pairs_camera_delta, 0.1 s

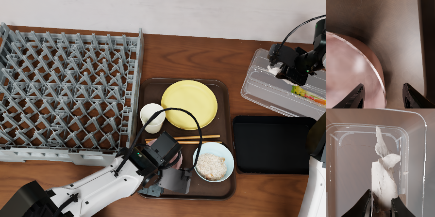R 378 -112 907, -27 14 95, 42 -87 24, 17. L -15 195 797, 16 30 94, -21 94 -27, 36. Camera 846, 1 -46 -89

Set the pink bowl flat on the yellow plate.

R: position x=+0 y=+2 z=+8 rotation rx=-0.3 ry=-2.2 rz=+1.0 grip=-4 | L: position x=+0 y=+0 z=+0 grip=-1
